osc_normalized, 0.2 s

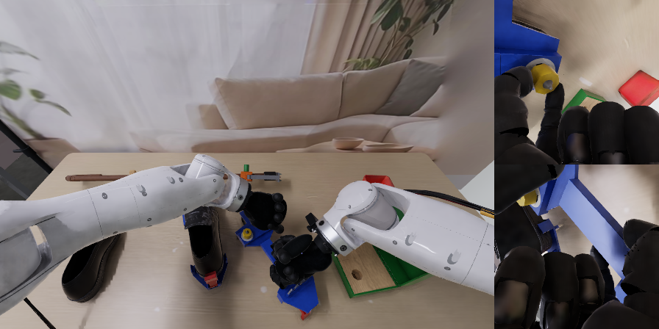R 343 -89 76, 17 10 -98, 45 -89 -1, 25, tips -10 -130 202, 8 -164 201, -4 -124 119, -5 -129 104, 21 -117 96. L 444 -66 87, -2 0 -100, 2 -100 0, 20, tips -15 141 203, 8 161 188, -4 128 108, 4 136 94, 15 128 80. Camera 161 -10 622, 70 1 -72, 0 -100 -1

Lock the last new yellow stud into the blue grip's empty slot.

[0.000, 0.000, 0.000, 0.000, 0.000, 0.000, 1.00, 0.000, 0.000, 0.000, 0.000, 0.000, 0.000, 0.000, 0.000, 0.000, 0.000, 0.000, 0.000, 0.000, 0.000, 0.000, 0.001, 0.002, 0.002, -0.013, 0.006, -0.181, 1.00, 0.000, 0.000, 0.000, 0.000, 0.000, 0.000, 0.000, 0.000, 0.000, 0.000, 0.000, 0.000, 0.000, 0.000, 0.000]
